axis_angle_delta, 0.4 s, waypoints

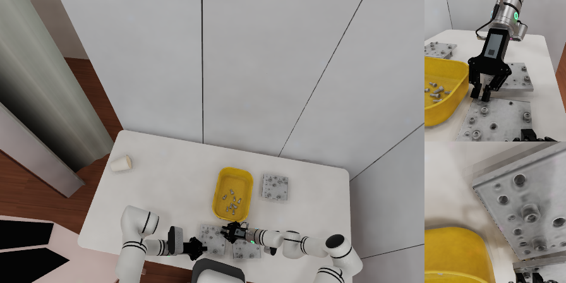R 304 -33 51, 18 70 -69, -97 26 0, 16. L 220 42 54, 15 -80 -58, -98 -18 0, 0. Camera 47 24 1359, 46 3 -89, 11 -99 2

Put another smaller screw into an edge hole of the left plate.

right position: -0.1 -0.2 0.6; rotation: -0.47 -0.57 0.68 2.8; gripper: 1.4
left position: -0.2 0.1 -0.3; rotation: 0.93 0.35 -0.07 0.8
